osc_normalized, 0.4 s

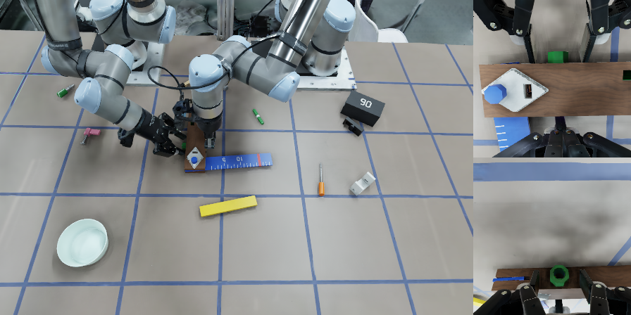R 389 -130 23, 0 67 -74, -100 0 0, 55. L 388 -40 26, 1 1 -100, -100 0 -1, 0. Camera 891 -2 803, -51 5 -86, 1 100 5

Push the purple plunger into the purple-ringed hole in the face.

[0.000, 0.000, 0.000, 0.000, 0.000, 0.000, -0.27, -0.001, 0.024, 0.094, 0.000, 0.000, 0.000, 0.99]
